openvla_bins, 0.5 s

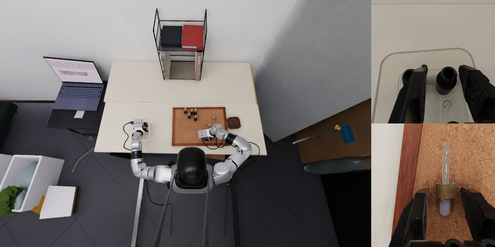R 138 99 1046, -32 39 86, -18 -92 35, 34. L -295 -2 1057, 2 -58 81, 100 0 -2, 33. Camera 1045, -1 -36 -93

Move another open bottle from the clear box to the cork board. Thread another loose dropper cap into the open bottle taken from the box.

128 128 131 129 127 129 0 129 128 130 128 127 129 0
